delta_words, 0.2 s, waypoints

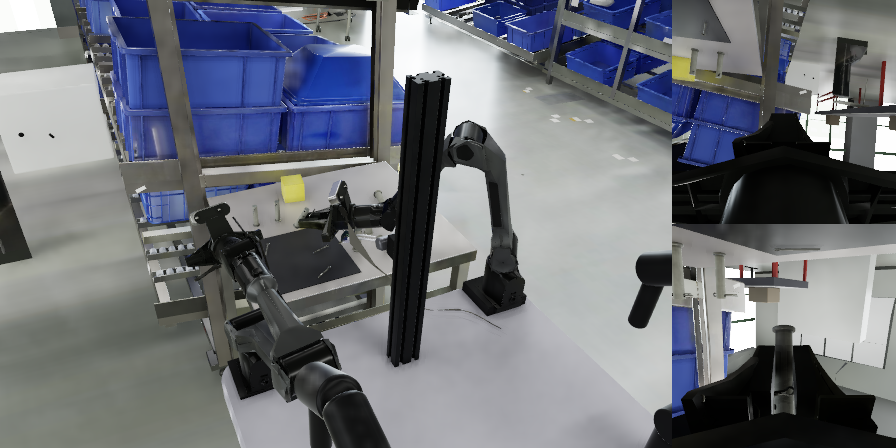R -76 771 1149, -96 21 20, -20 3 -98, 13. L -256 716 977, -39 45 80, -88 9 -47, 0. Camera 870, 0 56 83, 100 0 0

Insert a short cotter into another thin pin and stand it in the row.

R left 37 down 20 near 23 tipaway 1 close 13 L left 17 down 20 near 12 ccw 4 tipleft 4 open 1
